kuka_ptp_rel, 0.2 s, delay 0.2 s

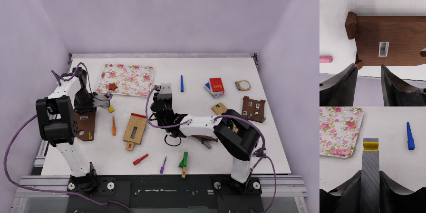R joints 55 107 59 25 50 19, 369 9 126, 97 4 -24, 4 -100 -2, 18. L joints 8 107 78 -58 0 93, 345 393 60, 5 1 -100, -100 -8 -5, 38. Camera -189 24 952, 53 -1 -85, 0 -100 0

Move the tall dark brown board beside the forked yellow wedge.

R: PTP_REL {A1 0.02, A2 0.12, A3 0.09, A4 0.01, A5 0.15, A6 0.01}
R: GRIP(0.0)
L: PTP_REL {A1 0.00, A2 0.00, A3 0.00, A4 0.00, A5 0.05, A6 0.00}
L: GRIP(37.3)
